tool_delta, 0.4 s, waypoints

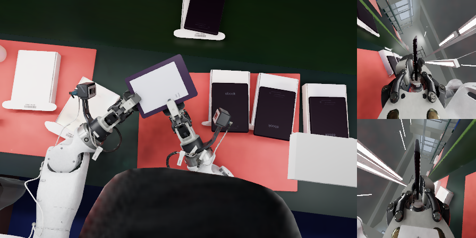R -20 798 191, -44 -31 84, 5 93 37, 9. L -109 798 204, 76 -27 58, -5 -93 -36, 9. Camera 1004, 0 98 18, 100 0 0

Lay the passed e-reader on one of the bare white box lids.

R500501490500500500525 L500500500500500500491
